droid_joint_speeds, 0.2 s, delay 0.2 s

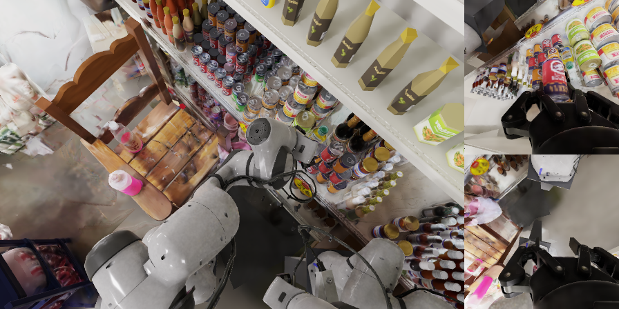R joints 60 -72 31 -158 32 92 -32, -68 -22 456, -2 9 -100, -98 -21 0, 72. L joints -38 -18 -3 -143 -45 151 65, 388 -110 453, 18 -59 -79, 96 29 0, 56. Camera 72 133 1335, 30 2 -95, 8 -100 0

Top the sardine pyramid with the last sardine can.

[0.00, 0.00, 0.00, 0.00, 0.00, 0.00, 0.00, 0.20, -0.02, 0.20, -0.11, 0.33, 0.15, -0.07, -0.21, 0.82]
